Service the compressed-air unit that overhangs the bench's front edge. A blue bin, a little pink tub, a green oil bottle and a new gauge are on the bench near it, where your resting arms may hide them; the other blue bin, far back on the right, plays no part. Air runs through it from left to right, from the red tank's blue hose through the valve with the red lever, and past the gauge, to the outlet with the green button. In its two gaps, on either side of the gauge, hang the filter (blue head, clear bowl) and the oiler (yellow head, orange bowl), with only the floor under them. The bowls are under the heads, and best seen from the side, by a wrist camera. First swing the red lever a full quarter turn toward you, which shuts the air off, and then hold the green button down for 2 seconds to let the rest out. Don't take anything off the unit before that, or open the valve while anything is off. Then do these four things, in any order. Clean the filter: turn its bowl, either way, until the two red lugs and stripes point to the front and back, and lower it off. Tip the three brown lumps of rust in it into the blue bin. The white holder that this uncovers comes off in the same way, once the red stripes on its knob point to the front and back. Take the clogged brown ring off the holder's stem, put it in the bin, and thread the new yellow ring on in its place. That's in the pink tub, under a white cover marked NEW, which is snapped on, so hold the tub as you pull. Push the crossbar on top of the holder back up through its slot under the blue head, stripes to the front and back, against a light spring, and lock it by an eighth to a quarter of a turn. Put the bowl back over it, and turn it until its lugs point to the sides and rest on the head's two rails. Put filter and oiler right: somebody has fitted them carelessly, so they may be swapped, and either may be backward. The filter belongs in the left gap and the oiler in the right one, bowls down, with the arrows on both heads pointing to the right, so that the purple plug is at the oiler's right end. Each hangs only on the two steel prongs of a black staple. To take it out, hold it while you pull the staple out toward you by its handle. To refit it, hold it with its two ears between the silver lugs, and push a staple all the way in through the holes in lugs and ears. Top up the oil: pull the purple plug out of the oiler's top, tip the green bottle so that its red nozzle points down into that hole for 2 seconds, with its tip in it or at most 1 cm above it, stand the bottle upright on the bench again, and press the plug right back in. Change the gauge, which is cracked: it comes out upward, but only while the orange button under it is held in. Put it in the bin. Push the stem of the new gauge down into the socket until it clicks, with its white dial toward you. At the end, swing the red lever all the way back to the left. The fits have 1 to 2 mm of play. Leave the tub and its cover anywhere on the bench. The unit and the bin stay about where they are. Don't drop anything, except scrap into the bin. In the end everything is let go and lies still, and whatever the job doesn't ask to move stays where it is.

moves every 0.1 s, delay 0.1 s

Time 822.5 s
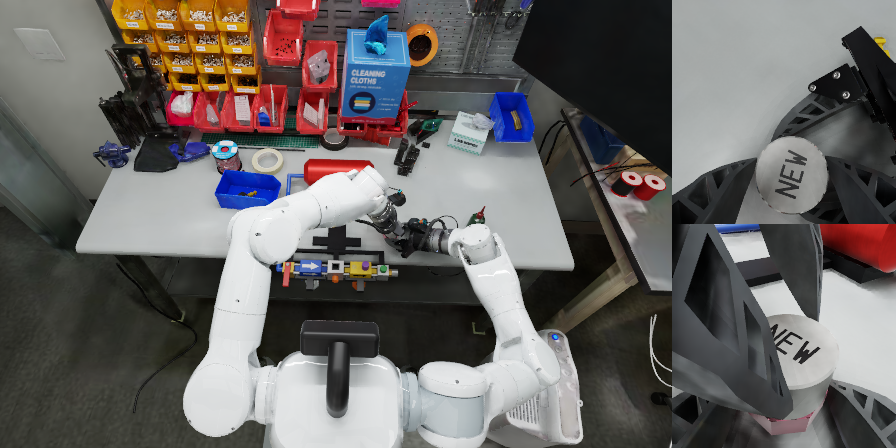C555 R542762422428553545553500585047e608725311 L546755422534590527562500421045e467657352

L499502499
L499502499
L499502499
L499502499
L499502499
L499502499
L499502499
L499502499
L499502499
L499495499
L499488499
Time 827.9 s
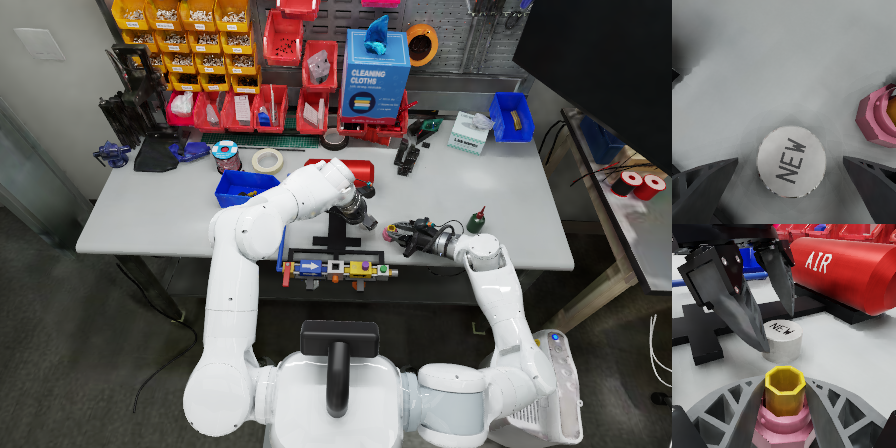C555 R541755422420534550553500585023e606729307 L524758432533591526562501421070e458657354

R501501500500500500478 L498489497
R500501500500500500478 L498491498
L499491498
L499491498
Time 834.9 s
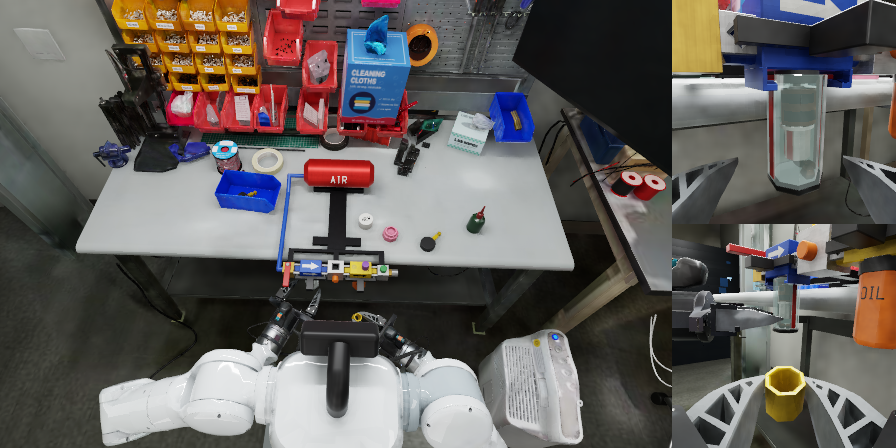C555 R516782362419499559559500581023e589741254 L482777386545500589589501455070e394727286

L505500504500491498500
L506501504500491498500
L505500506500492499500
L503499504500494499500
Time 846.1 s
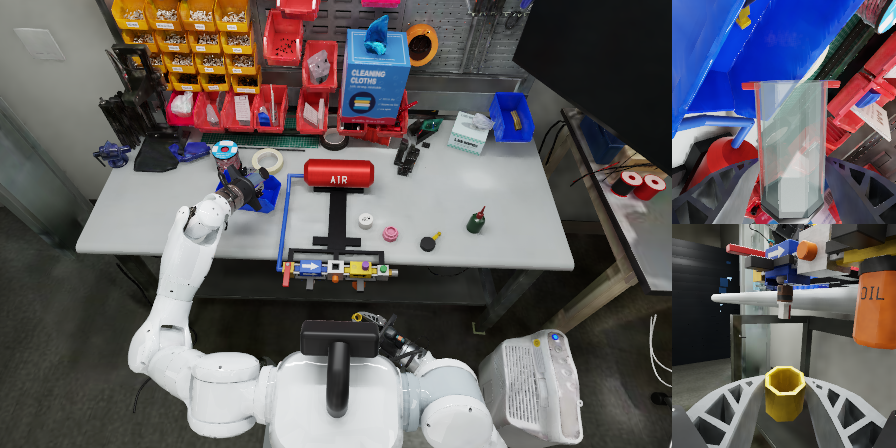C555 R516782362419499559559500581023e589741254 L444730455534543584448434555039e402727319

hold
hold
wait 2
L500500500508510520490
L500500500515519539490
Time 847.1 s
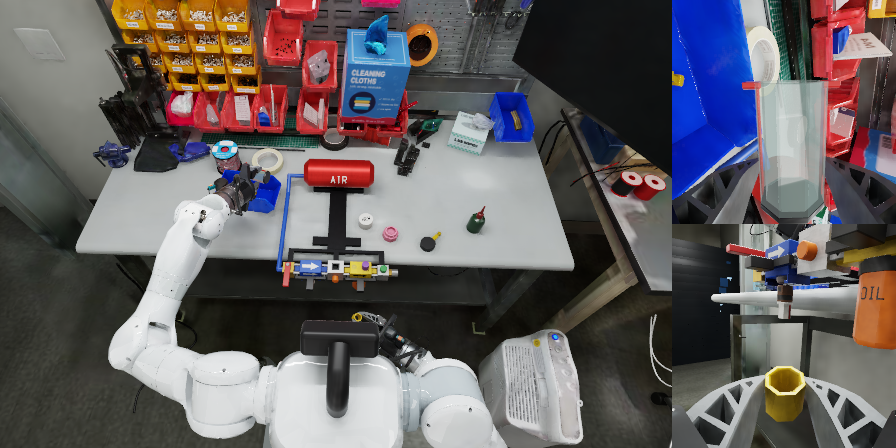C555 R516782362419499559559500581023e589741254 L444729454534541585519409537039e395718316

L495509469508503517490
L493511470507502517490
L493514472507502517490
L494513474507503518490
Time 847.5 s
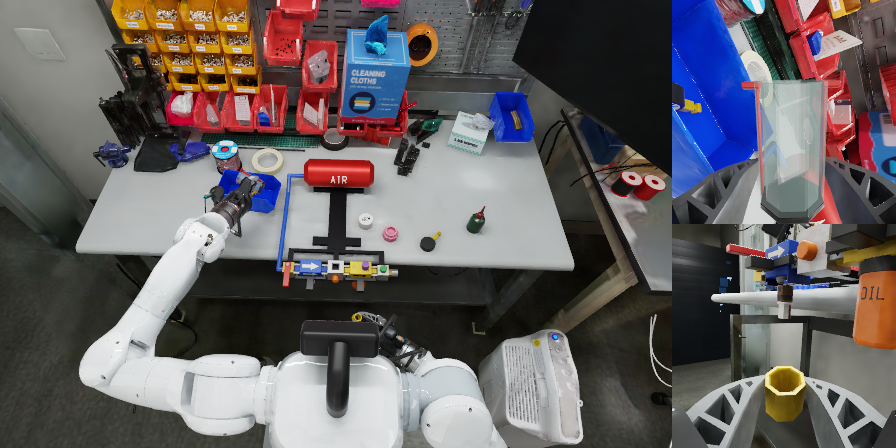C555 R516782362419499559559500581023e589741254 L442729444527536589542412522039e388711305

L494516476506502518490
L495514478507502517490
L496516479507503517490
L496518479507503518490
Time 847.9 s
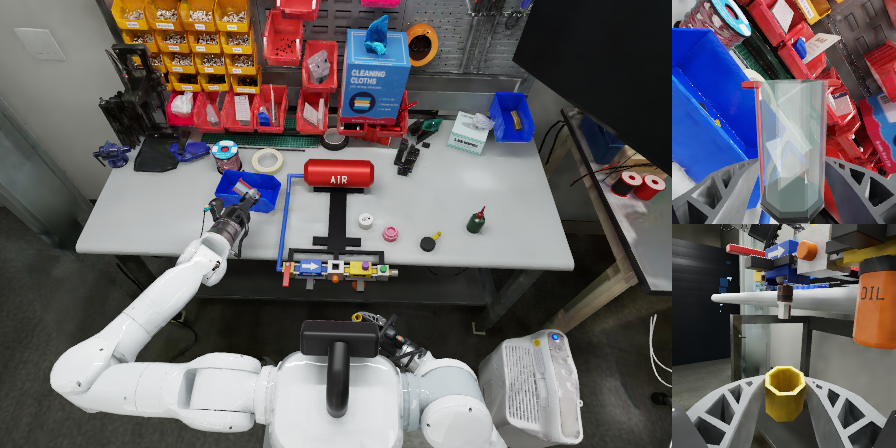C555 R516782362419499559559500581023e589741254 L440732436522529593562422509039e383699297

L497519480507502517490
L498519482506503517490
L498518483506503517490
L497516484508502517490
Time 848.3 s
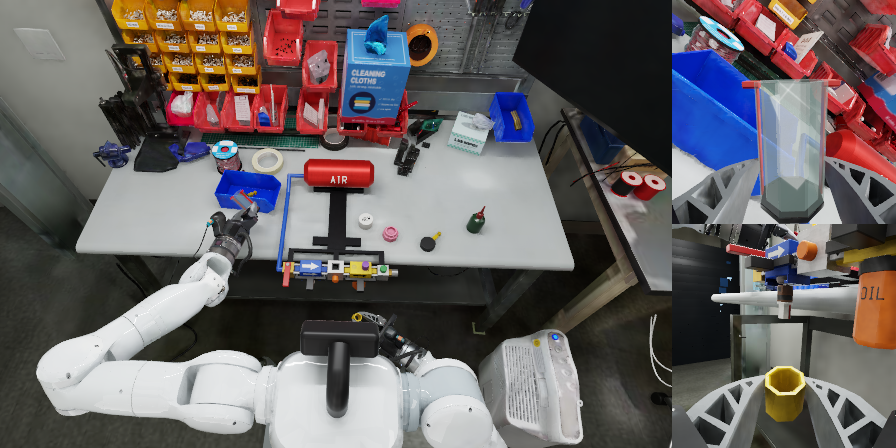C555 R516782362419499559559500581023e589741254 L438737429519521596580440498039e382691295

L499518484507502516490
L498519485507502515490
L498517486507502515490
L497518486507502516490
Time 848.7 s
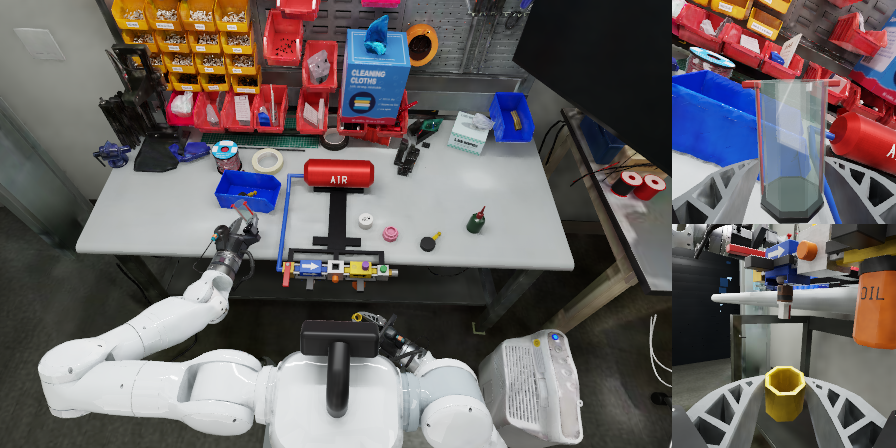C555 R516782362419499559559500581023e589741254 L437741424518512598592461488039e382692295

L498516486508502516490
L497516486507502515490
L497516486507502515490
L497515487507502514490
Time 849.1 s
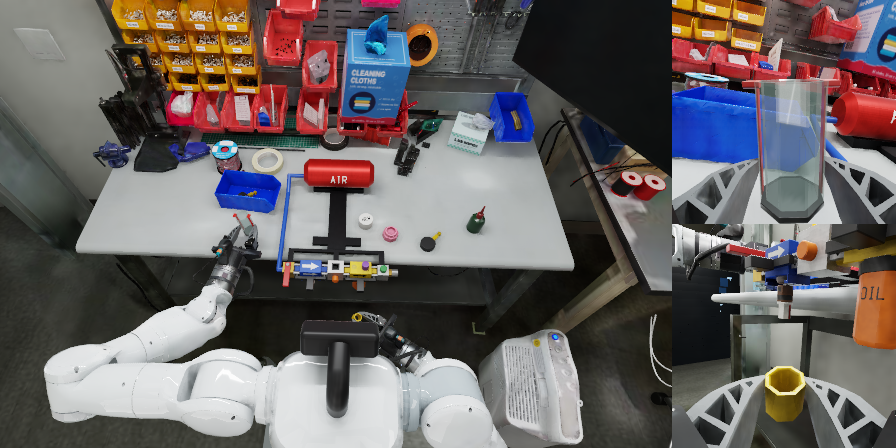C555 R516782362419499559559500581023e589741254 L436746419520504598597486481039e382696294

L498512491504501508490
L498511496501500503490
L499510498
L500511498
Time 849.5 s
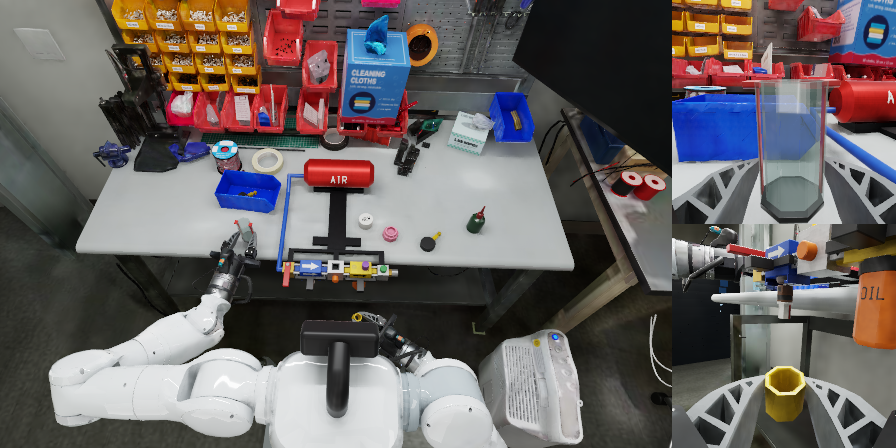C555 R516782362419499559559500581023e589741254 L435750416521500598598498479039e382699292

L501510498501500501490
L501509498
L499509498
L500507499
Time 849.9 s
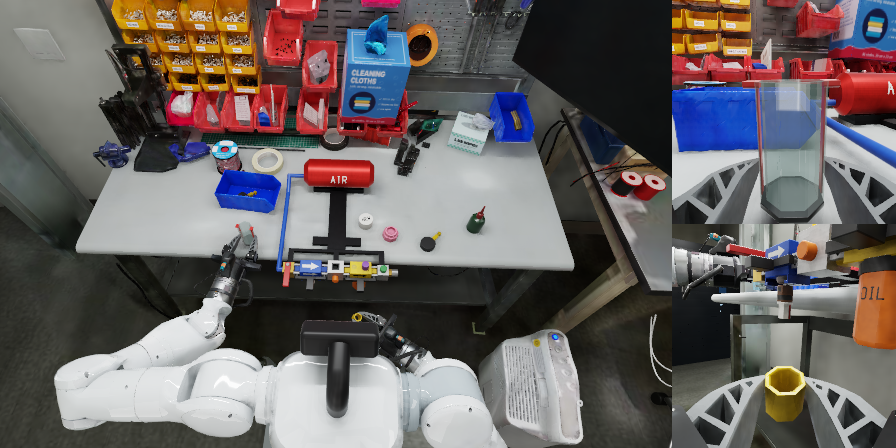C555 R516782362419499559559500581023e589741254 L435754416521499598598500479039e383703292

L501504499
L501502499
hold
hold
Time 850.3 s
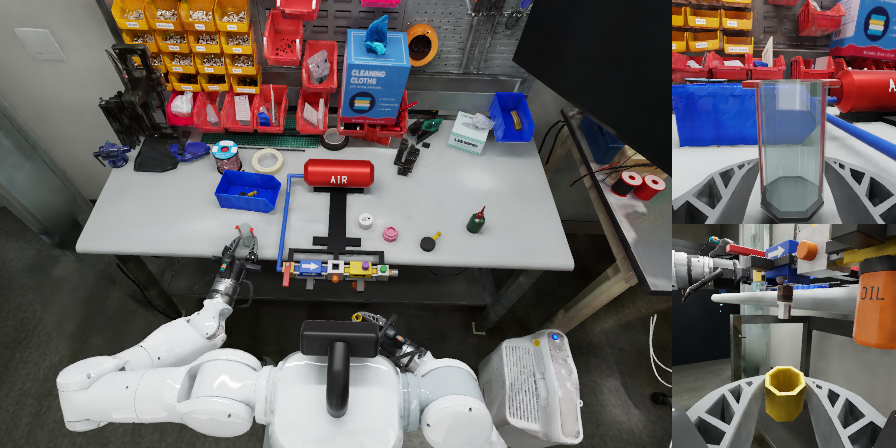C555 R516782362419499559559500581023e589741254 L435755415520499598598500480039e384705291

L501504499
L501507499500501501490
L500505499
L500503500
L501504500
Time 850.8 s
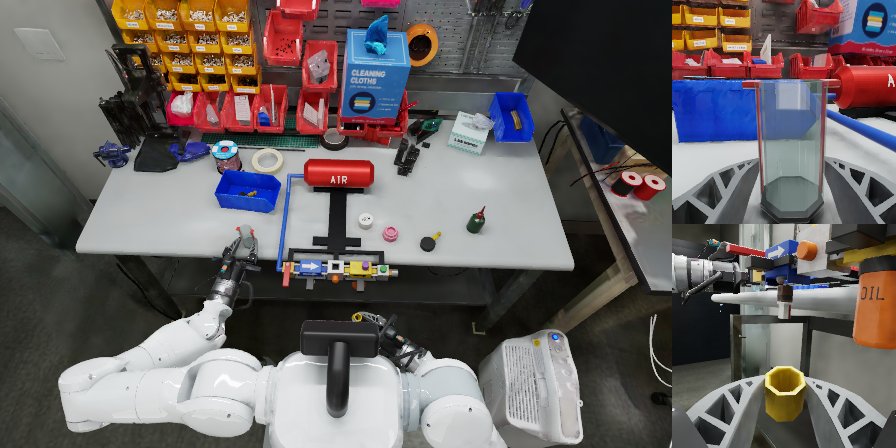C555 R516782362419499559559500581023e589741254 L435757415521499598598501479039e384706291

L501503500
L500502499
hold
hold
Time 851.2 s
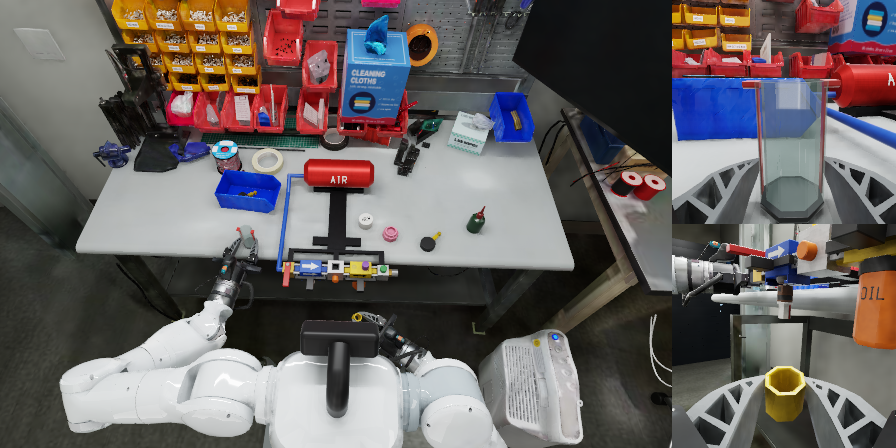C555 R516782362419499559559500581023e589741254 L435758415521499598598500479039e384707291

L500501499500500500532
L500501499500500500532
L500501500500500500526
L500501500499500500507
L498501486
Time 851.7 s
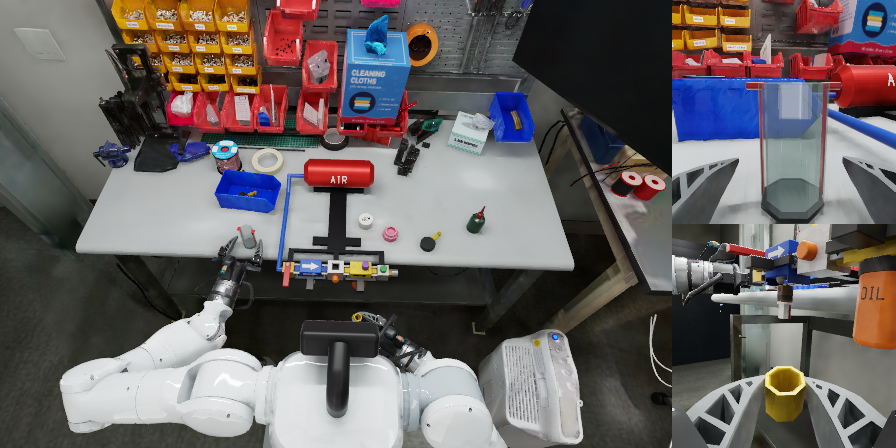C555 R516782362419499559559500581023e589741254 L435758415521499598598500479069e384706291

L495500472
L496505465499502502500
L499504464499503503500
L506504466499506505500
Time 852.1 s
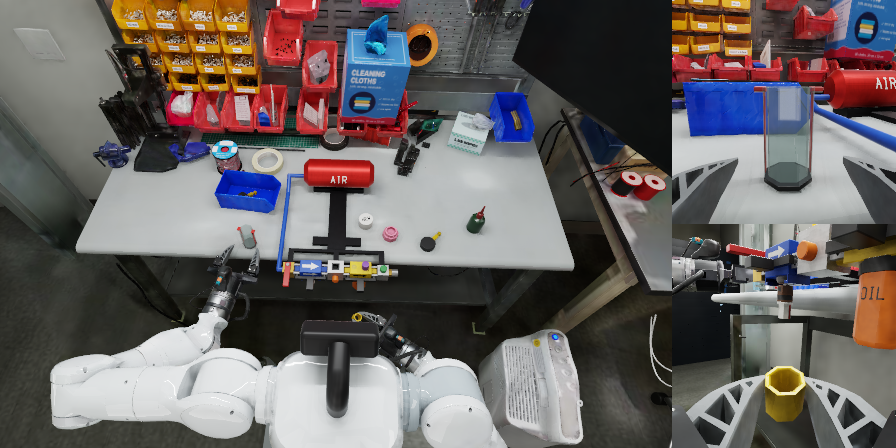C555 R516782362419499559559500581023e589741254 L434756405522498597597501478070e382698291

L513504467500509507500
L516508471499509506474
L518513474497509503474
L520515478497508501486
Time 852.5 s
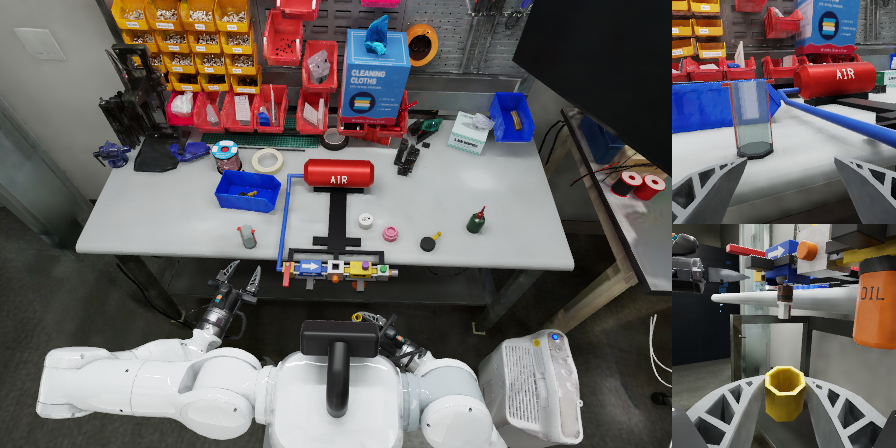C555 R516782362419499559559500581023e589741254 L439759392534500594594507466052e382691293

L522518481497507501500
L524520485498506500500
L526520489499506499500
L528518493501506498500
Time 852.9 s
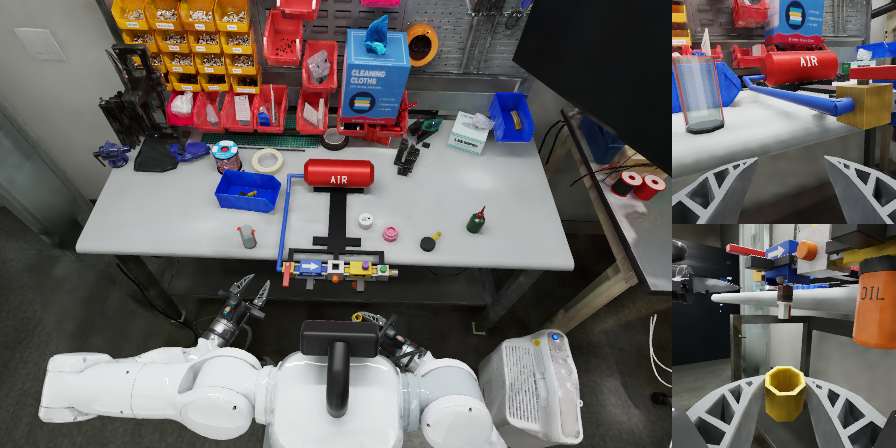C555 R516782362419499559559500581023e589741254 L449766384544504590589508456044e382695291

L530514496503506497500
L531511499505506496500
L532509500506506495500
L530506501506505493500
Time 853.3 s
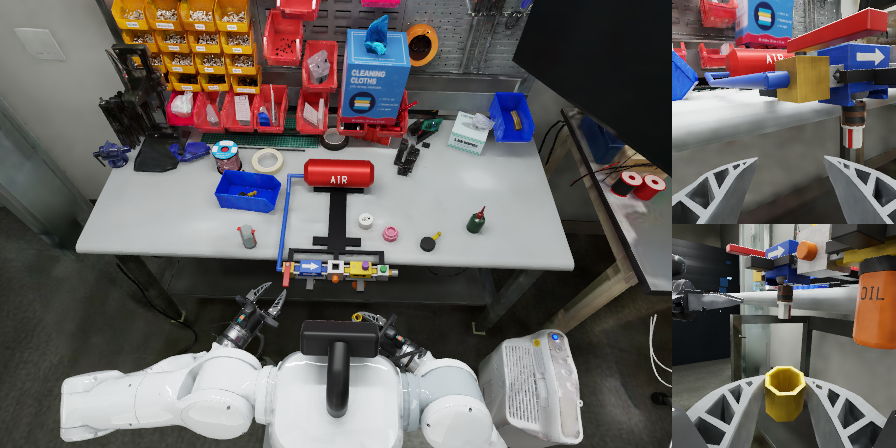C555 R516782362419499559559500581023e589741254 L461772381554498584584507447044e385709286

L526503501506505493500
L521502501505504494500e517531491
L512501502502502496500e512520491
L508502501501501496500
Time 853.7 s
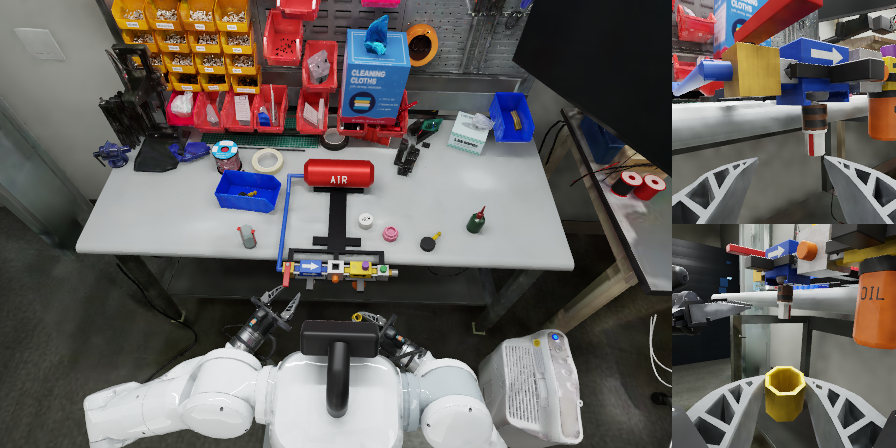C555 R516782362419499559559500581023e589741254 L471773381560488579580504440044e391722283

L509503499502502497500
L509502501502502497500
L509501502502502497500
L507500502502501497500e511514494
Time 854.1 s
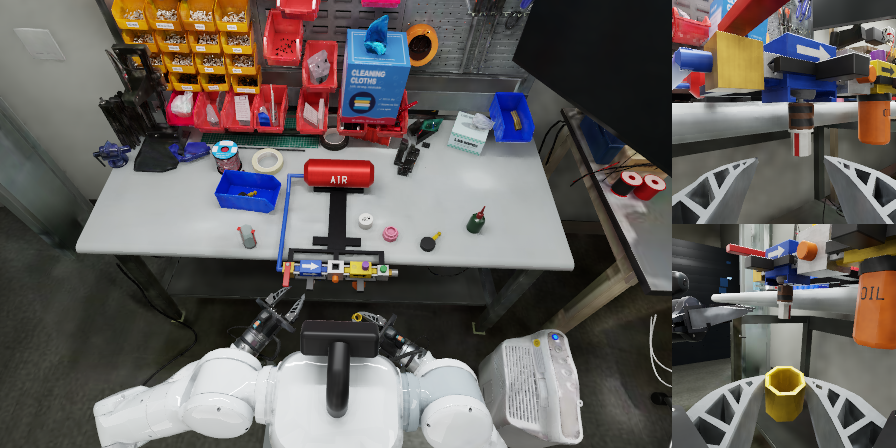C555 R516782362419499559559500581023e589741254 L475775380562484577578502438044e394727282

L507500501501501497500e512514491
L506502500500500497500
L506503500501501498500
L503501501
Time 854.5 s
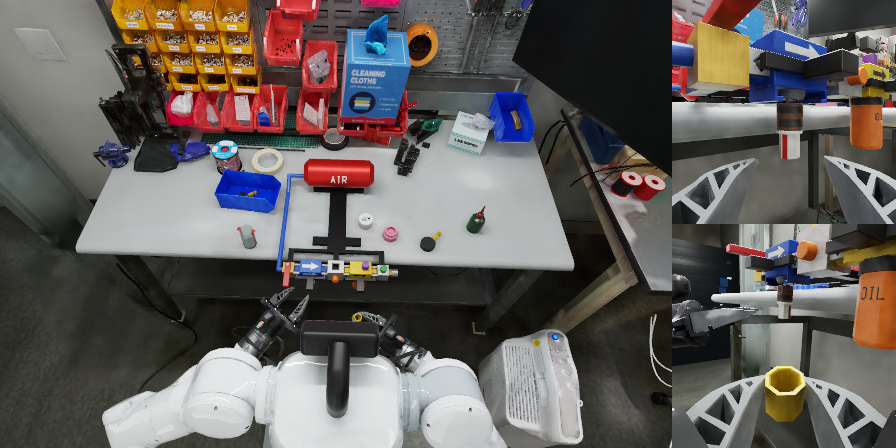C555 R516782362419499559559500581023e589741254 L478775379563480575577501436044e397731280

L501500502
hold
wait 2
L502498505500507499500
L505497509500514500500
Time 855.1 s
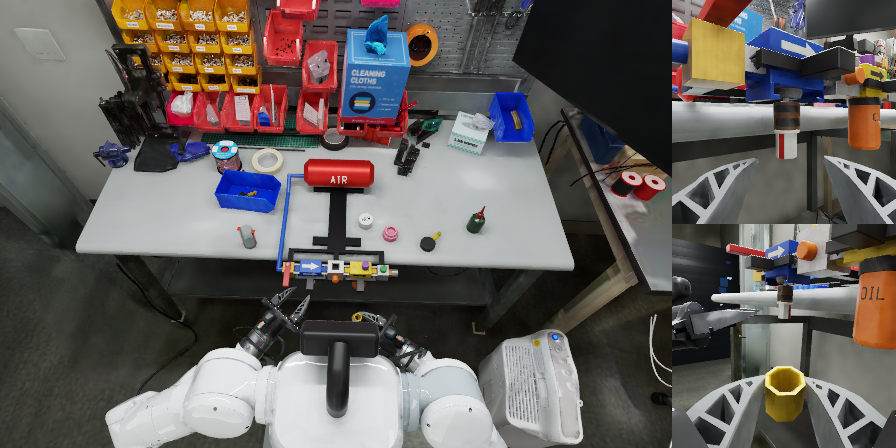C555 R516782362419499559559500581023e589741254 L479775379564479574575500434044e398732282

L502494516501516501500
L502493516501517501500e503504523
L502494515502517501500e509510520
L502493516502515499500
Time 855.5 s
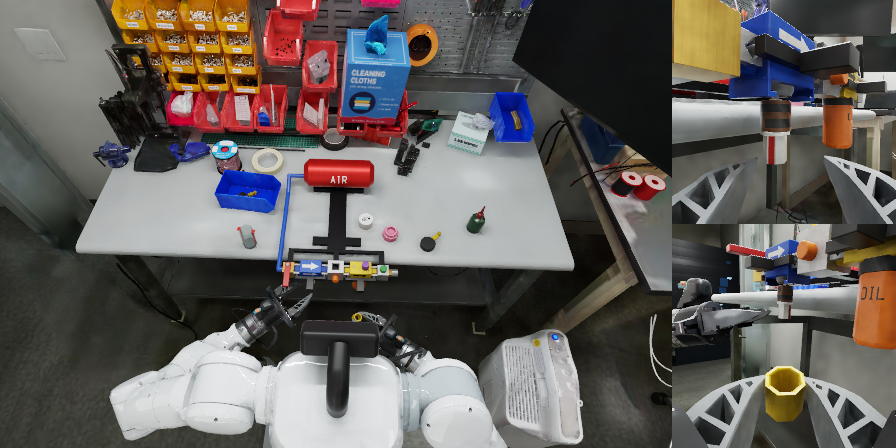C555 R516782362419499559559500581023e589741254 L481775382581480555556499417044e398732292

L506495514501515500500
L507493512501513500500
L506494510501510499500e514511517
L506495507501508499500e515511515
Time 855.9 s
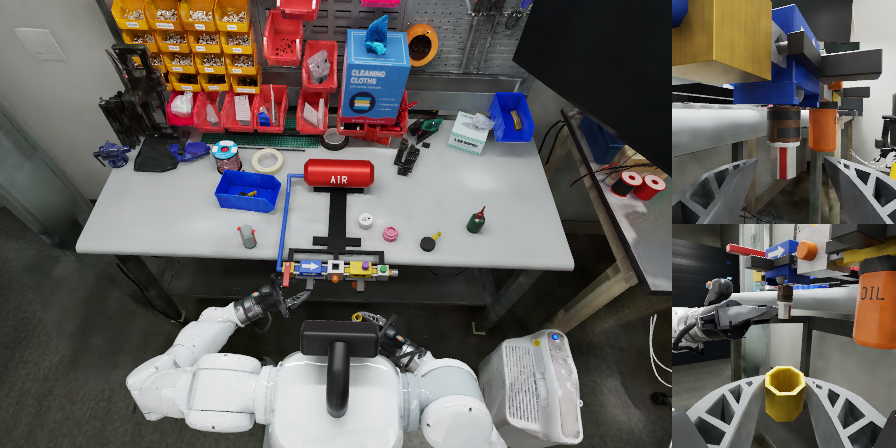C555 R516782362419499559559500581023e589741254 L483774385591480536537499407044e403736302

L507495506501508499500
L508496505501509500500
L506495507501507500500
L504496505500504499500
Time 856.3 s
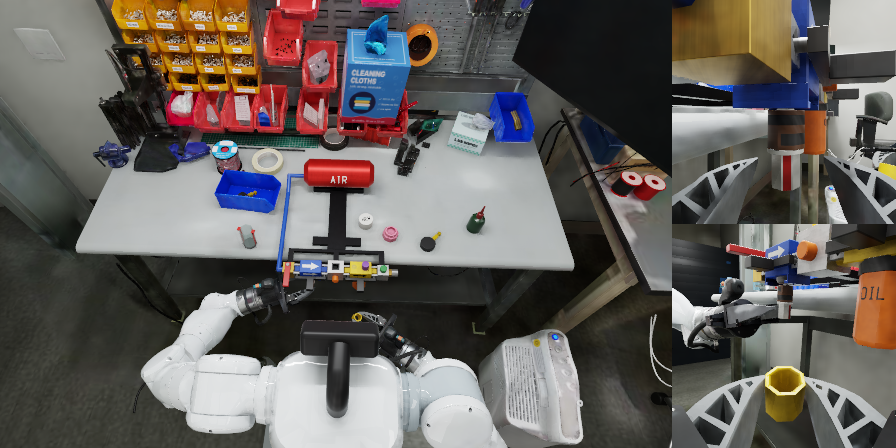C555 R516782362419499559559500581023e589741254 L486773386595480525525500403044e408739308

L501498503
L500500501500500500460
L500499501500500500460
L500499500500500500471
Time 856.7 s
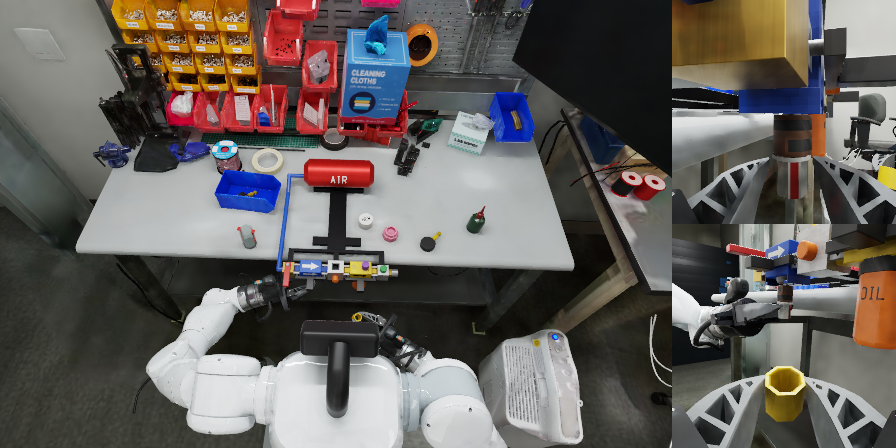C555 R516782362419499559559500581023e589741254 L487772387595479522523500403023e409739310

L500499500500500500483
L500500500500500500483
L500500500500500500483
hold
L500500501500492500490
L500500502500484500490
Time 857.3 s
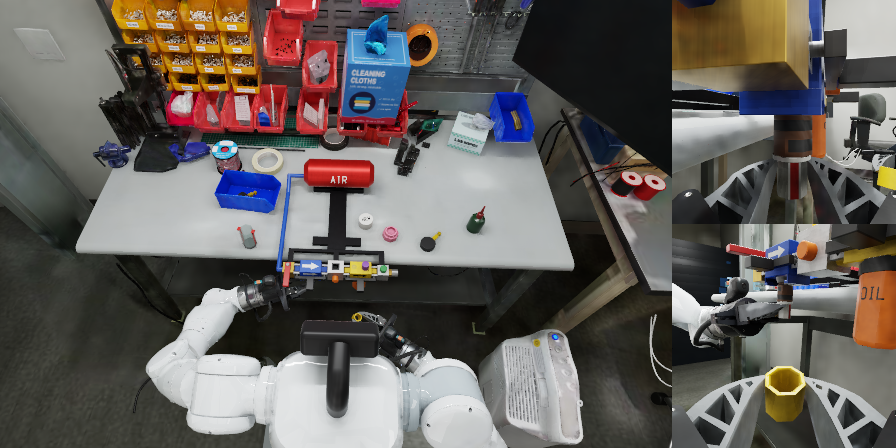C555 R516782362419499559559500581023e589741254 L487772388595479525525500403018e409739309

L498501498499482500490
L496501497499482500490
L497501496499482500490
L498502495499483500490e499501464
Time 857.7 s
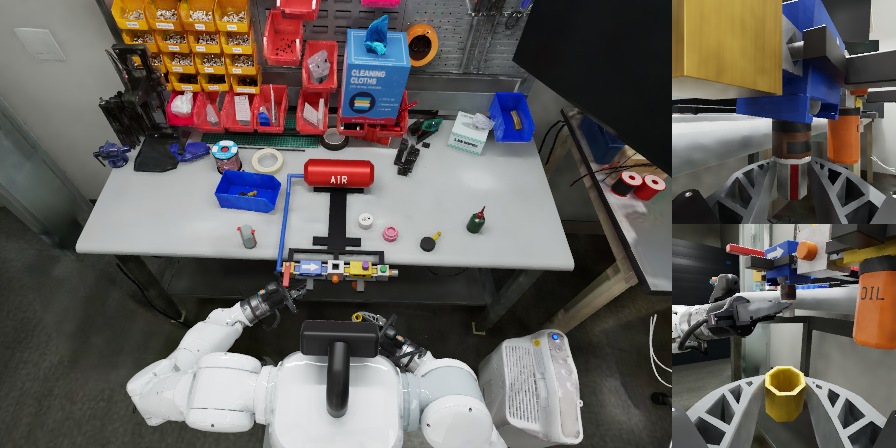C555 R516782362419499559559500581023e589741254 L487772390585479549550501413018e403737297

L499501496500483499490e505506463
L499501497499482498490
L500502496499482499490
L500500497500482499490
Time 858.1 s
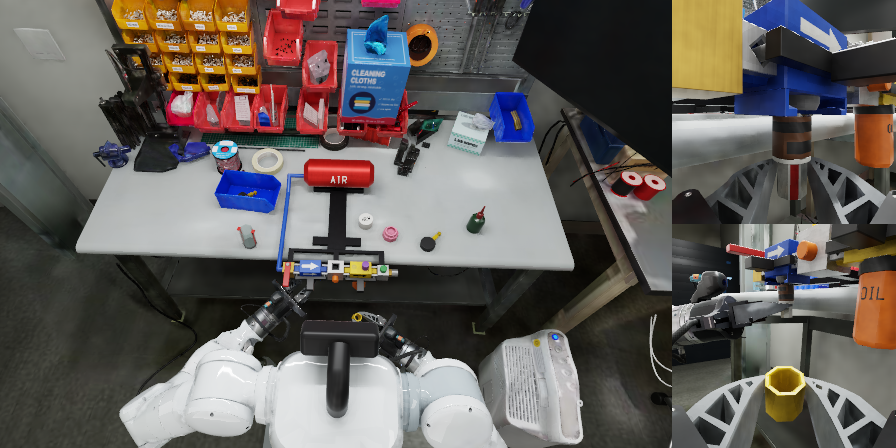C555 R516782362419499559559500581023e589741254 L485772390569480569571501429018e404738284

L500500497499482498490e527514463
L500500498499481498490e533516462
L500500497500480497490
L501500498500481498490
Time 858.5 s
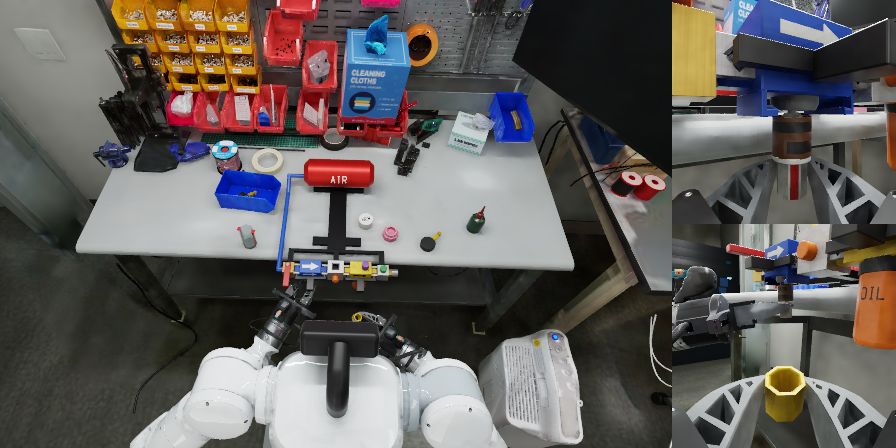C555 R516782362419499559559500581023e589741254 L485772390548479585587502451018e413743270

L500500499499482498490
L499500499499481498490
L499499499500481498490
L499498499500481498490
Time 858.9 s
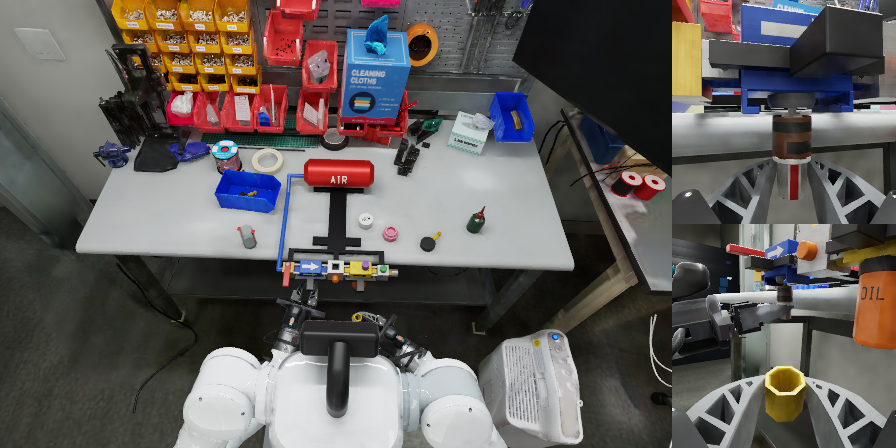C555 R516782362419499559559500581023e589741254 L484772390524479595597502476018e427748260

L500502500500489498490
L501506500500496498490
L500507500
L500506500
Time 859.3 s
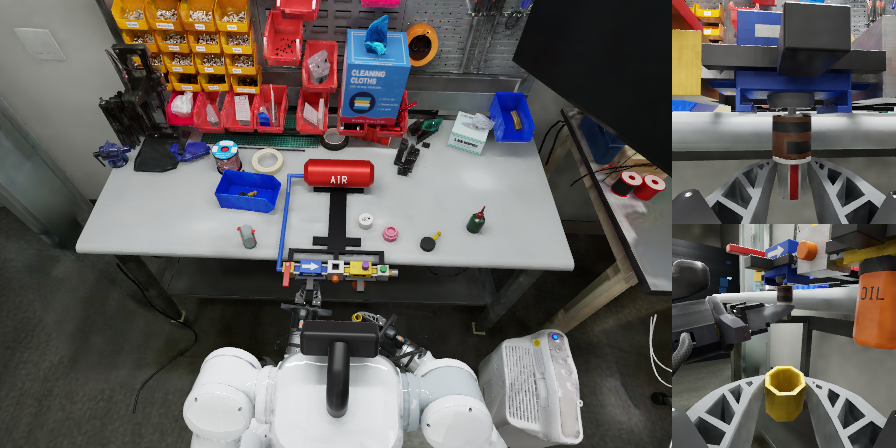C555 R516782362419499559559500581023e589741254 L484772390511478597599500489018e438750257

L500505499
L500504499
hold
hold
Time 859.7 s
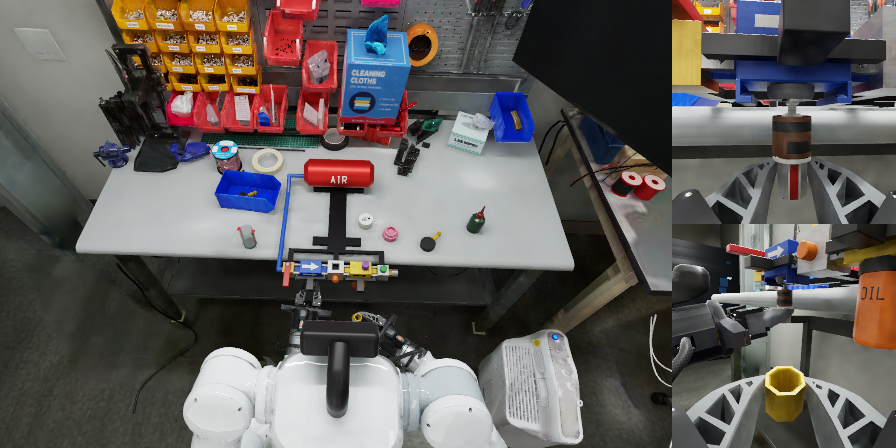C555 R516782362419499559559500581023e589741254 L484774390511479597599500489018e439750258

L500510500
L500520500
L490520492500505500490
L482514484500509500490
L474512479499510501490
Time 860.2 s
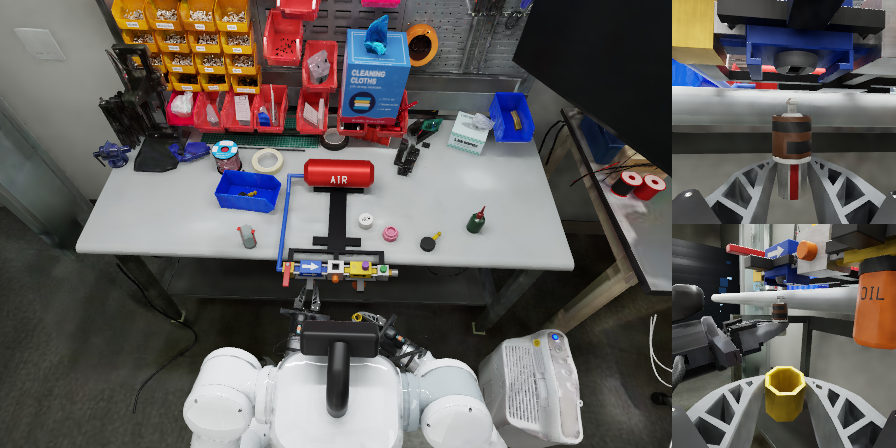C555 R516782362419499559559500581023e589741254 L482779387515478596599499485018e436750259

L472510477499511501490
L467492482499504496490
L463478487497498492490
L463464490497494487490
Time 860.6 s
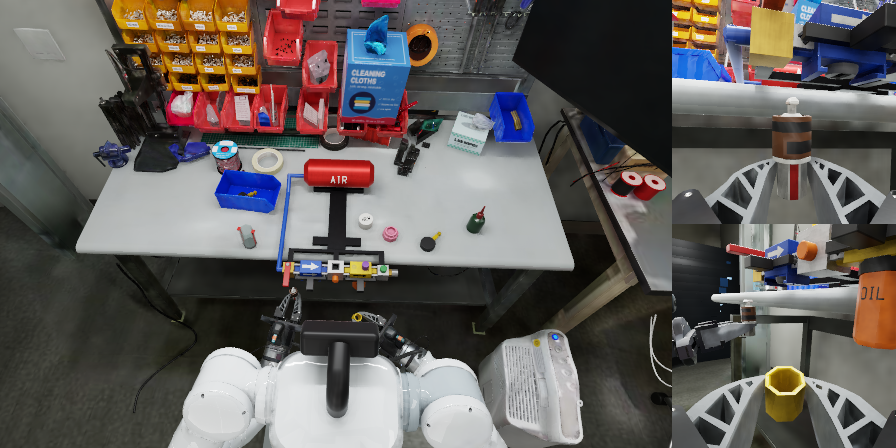C555 R516782362419499559559500581023e589741254 L469779381521479595597493477018e421743257

L460461493497491486490
L463459500497491484490e486476482
L466458506496492483490e489478485
L470456514496493483490
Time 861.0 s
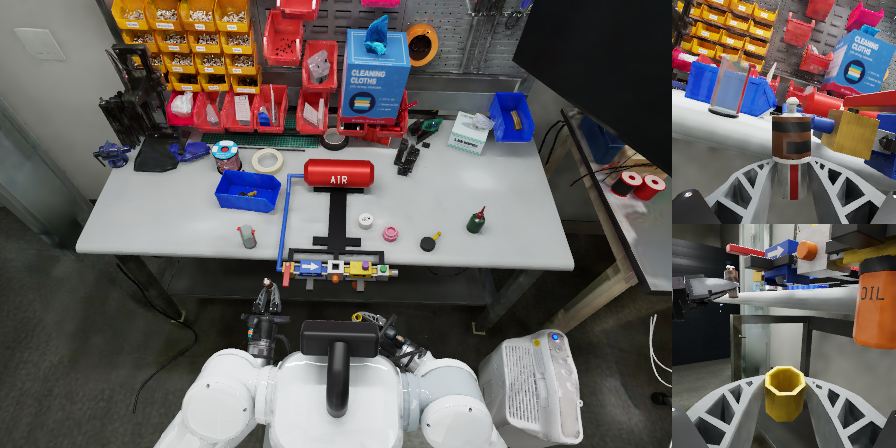C555 R516782362419499559559500581023e589741254 L453763381504481598595471490018e412733252

L473456520497495483490
L476454526497498483490
L479454530496500483490e478486512
L483453534496504484490e476483516
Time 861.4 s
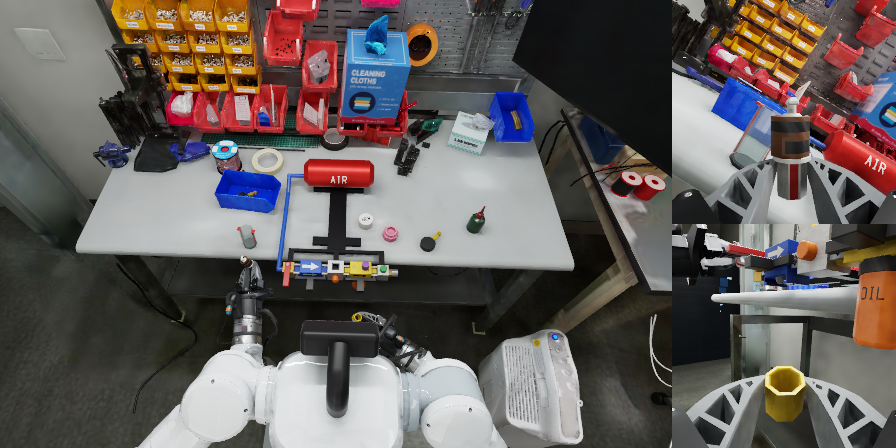C555 R516782362419499559559500581023e589741254 L441746391493490599584446501018e404726253

L483454534496506484490
L487461534495508486490
L490467534493509488490
L491476533493507491490
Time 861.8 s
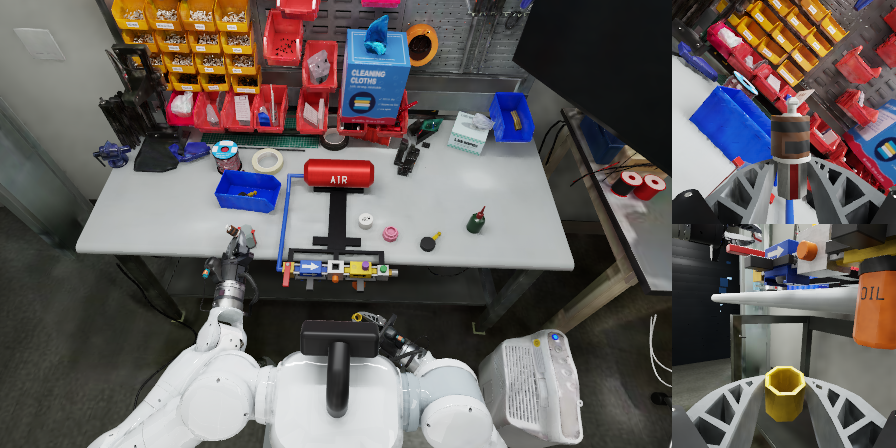C555 R516782362419499559559500581023e589741254 L434731405500501600569428501018e396719261

L493478533494506492490
L494487535492505493490
L494486537493504494490
L498490538493504495490
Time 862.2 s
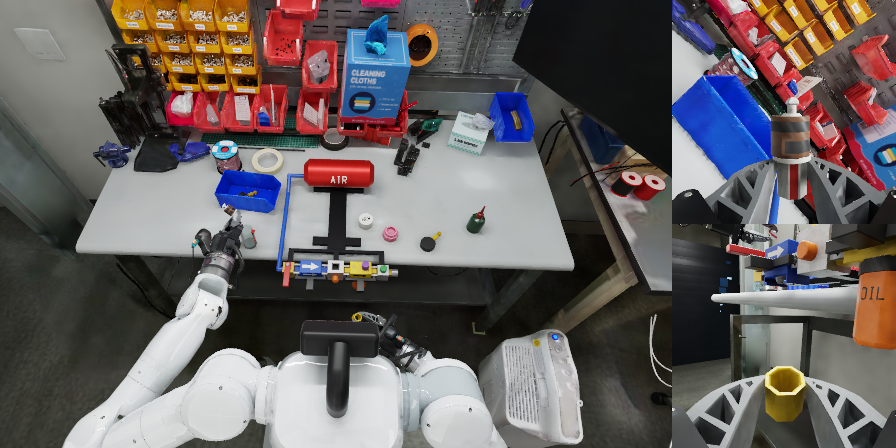C555 R516782362419499559559500581023e589741254 L432726418509514599560420506018e390716272

L500493538493504496490
L501495538493503498490
L500494538494502498490
L501493538495501499490e499493542
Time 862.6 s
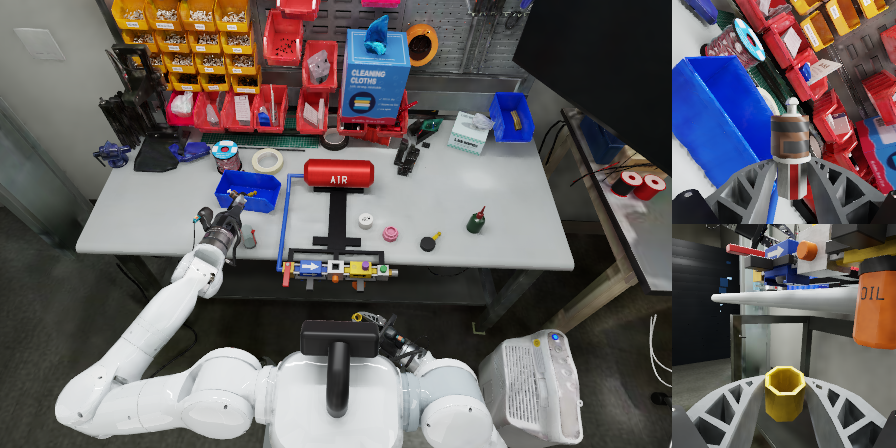C555 R516782362419499559559500581023e589741254 L433730432516527595554417515018e385710289

L500488540496500499490e509518540
L503485538498500497490
L504485533499500497490
L505493526498500497490
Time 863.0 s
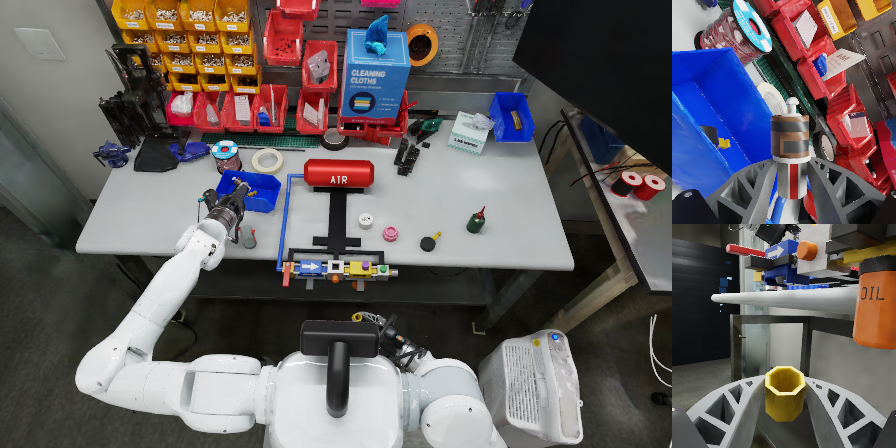C555 R516782362419499559559500581023e589741254 L434731446517536592554419522018e388713303

L503494516
L503496512499500498490
L502501511
L502499512498500499490
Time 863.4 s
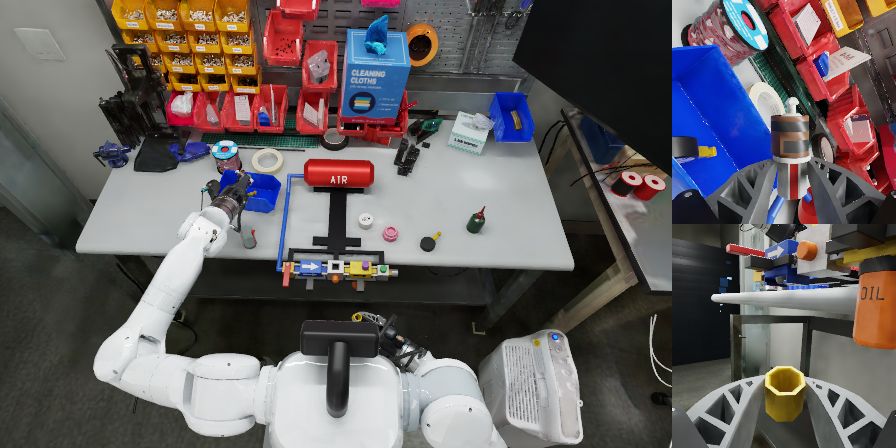C555 R516782362419499559559500581023e589741254 L435731452518539590552418525018e392717310

L502500510
L502497509499500498490
L502500507
L502500508499500499490
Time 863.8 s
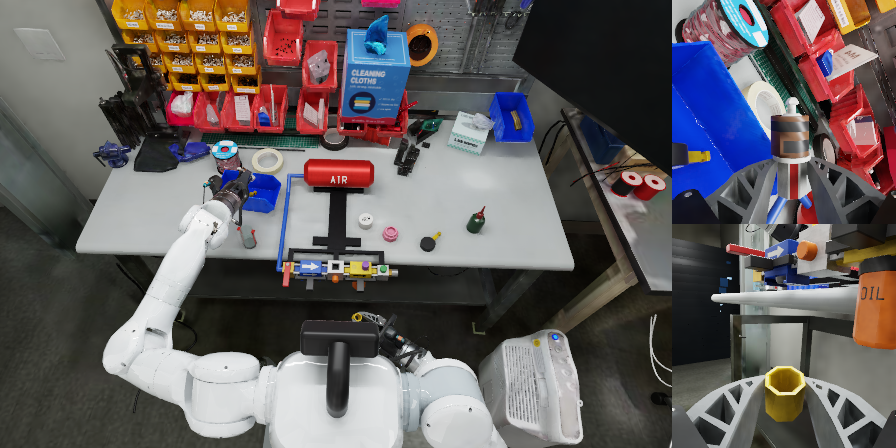C555 R516782362419499559559500581023e589741254 L436732455519541589551418527018e394719314

L502501508
L501499505
L500499502496490479490
L500499501492481459490
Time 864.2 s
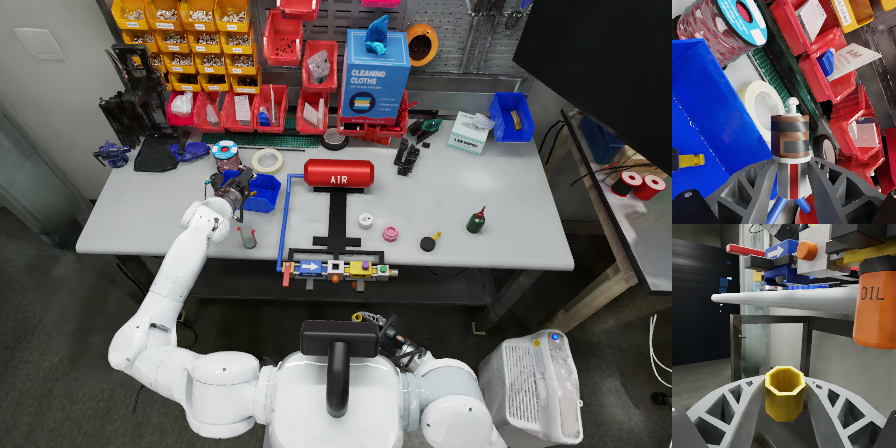C555 R516782362419499559559500581023e589741254 L436732458518542589545416530018e397721317

L505502499491479452490
L508505499491479452490
L509504499491480451490e527528506
L509503499491480451490e535529508
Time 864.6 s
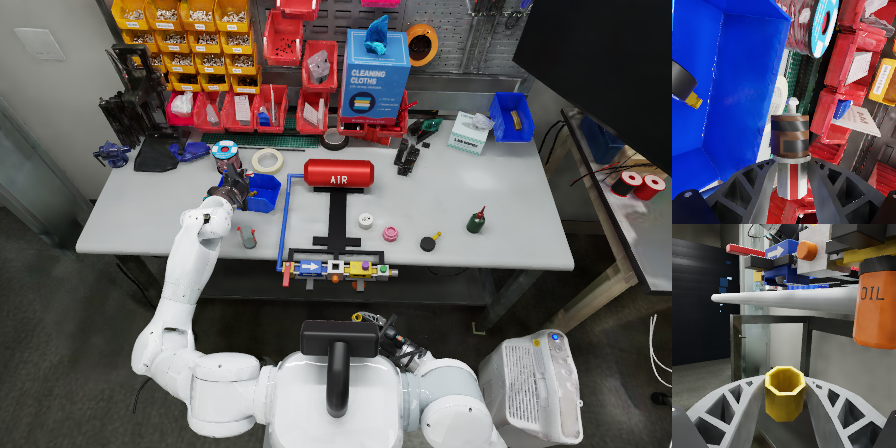C555 R516782362419499559559500581023e589741254 L434731458517543589471416546018e405731318

L506501500492479452490
L511500501493479451490
L511501501496489471490
L512499501500499491490e519508506
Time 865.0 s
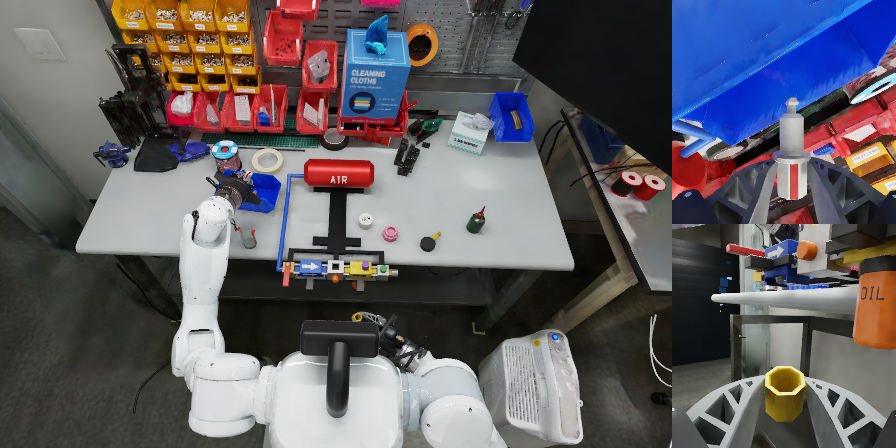C555 R516782362419499559559500581023e589741254 L435732458518543588416460536018e420741322

L502497501e508503503
L502498501
L501498500
hold
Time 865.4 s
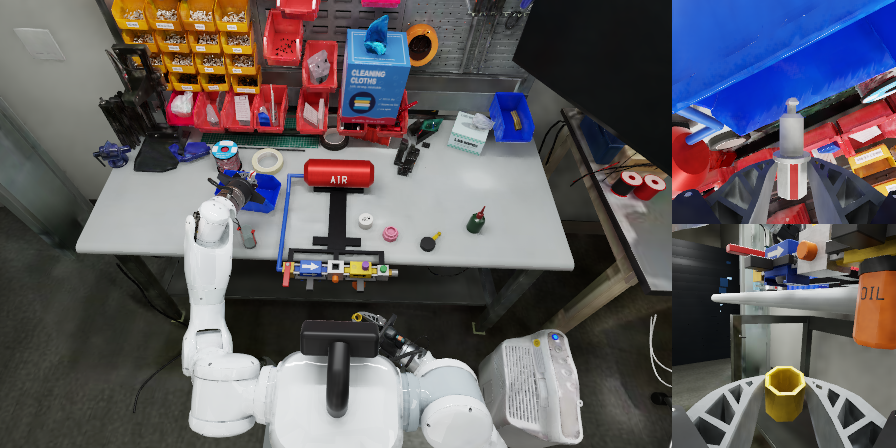C555 R516782362419499559559500581023e589741254 L437732458519542589414463536018e423742322

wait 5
L500500500503509521490
L500500500507519541490
L493503499508522549490
L489504498508521549490
